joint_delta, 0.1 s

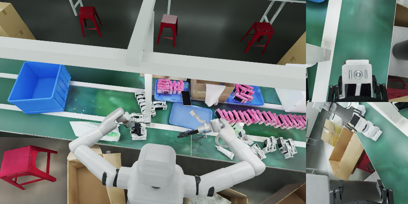R joints 93 66 -112 -93 90 42 60, 349 -153 217, -16 87 -47, 59 -30 -75, 69. L joints -67 60 74 -106 -27 46 -60, 394 146 127, 7 -43 -90, -99 -13 -1, 59. Camera -126 20 1350, 55 4 -84, 9 -100 2

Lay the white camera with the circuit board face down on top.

R500500500500500500500501 L508493502503499500509460
